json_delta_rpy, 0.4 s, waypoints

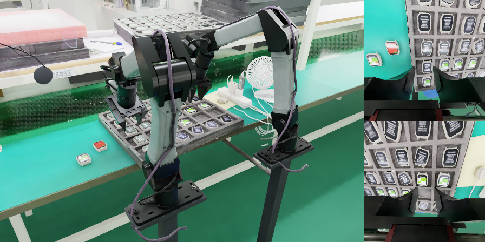R 368 -102 87, 39 11 -92, 5 -99 -10, 47. L 305 200 89, 51 -7 -86, 7 -99 12, 51. Camera -495 484 584, 74 -45 -50, -52 -85 0

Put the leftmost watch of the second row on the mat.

{"right": {"position": {"x": 8.7, "y": 12.4, "z": -16.6}, "rotation": {"roll": 0.3, "pitch": -1.5, "yaw": -0.5}, "grip": 0.53}, "left": {"position": {"x": -16.1, "y": -11.9, "z": -17.3}, "rotation": {"roll": -2.4, "pitch": 4.6, "yaw": -0.5}, "grip": 0.58}}
